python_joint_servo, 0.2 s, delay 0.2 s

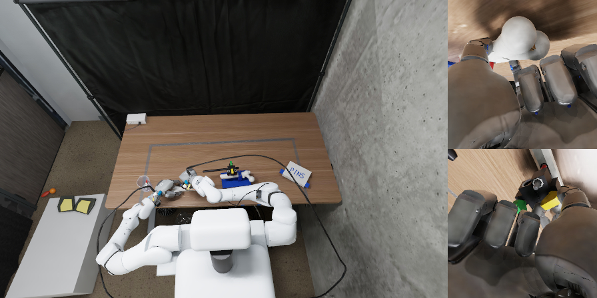R joints -7 -13 -88 -113 -60 -51 55, 394 209 106, 1 -3 -100, -95 -32 0, 28, tips -62 -145 232, -59 -182 233, -30 -144 134, -9 -147 131, 10 -154 123. L joints 79 60 9 -90 26 -30 11, 408 258 20, 10 -52 -85, 99 3 10, 25, tips -60 151 223, -61 188 225, -30 153 127, -9 155 123, 10 161 115. Camera -190 -2 1392, 54 -2 -84, -5 -100 -1
right.servo_j([-0.130, -0.225, -1.543, -1.970, -1.046, -0.898, 0.952])
right.gripper.move(0.028)
right.move_thumb(-0.062, -0.145, 0.232)
right.move_index(-0.059, -0.182, 0.233)
right.move_middle(-0.030, -0.144, 0.134)
right.move_ring(-0.009, -0.147, 0.131)
right.move_little(0.010, -0.154, 0.123)
left.servo_j([1.382, 1.048, 0.155, -1.576, 0.447, -0.523, 0.199])
left.gripper.move(0.025)
left.move_thumb(-0.060, 0.151, 0.223)
left.move_index(-0.061, 0.188, 0.225)
left.move_middle(-0.030, 0.153, 0.127)
left.move_ring(-0.009, 0.155, 0.123)
left.move_little(0.010, 0.161, 0.115)

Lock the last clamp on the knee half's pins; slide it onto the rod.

right.servo_j([-0.052, -0.271, -1.549, -1.966, -0.964, -0.681, 0.919])
right.gripper.move(0.000)
left.servo_j([1.382, 1.049, 0.154, -1.578, 0.446, -0.520, 0.197])
left.gripper.move(0.000)
left.move_index(-0.060, 0.188, 0.225)
